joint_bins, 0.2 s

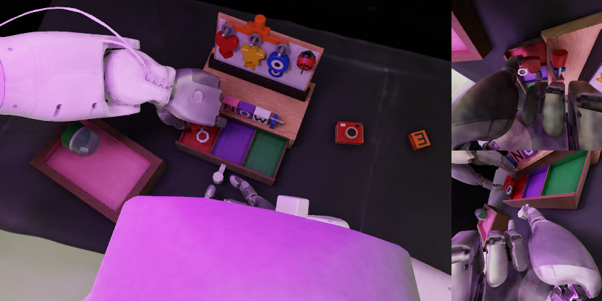R joints 48 -42 -5 105 113 -12 -8, 314 59 66, 81 57 -17, 58 -82 0, 31, tips -49 -75 199, -45 -114 197, -26 -77 97, -6 -78 92, 12 -86 82. L joints 110 -36 -55 91 -121 -22 15, 428 130 75, 17 6 -98, 35 -94 1, 41, tips -49 72 196, -49 126 197, -27 81 95, -5 83 90, 13 89 80. Camera 174 24 794, 27 6 -96, 21 -98 0

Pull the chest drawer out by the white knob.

128 128 128 128 128 128 128 89 128 128 128 128 128 128 128 128 128 128 128 128 128 128 128 126 129 128 127 127 127 127 0 128 128 128 128 128 128 128 128 128 128 128 128 128 128 128
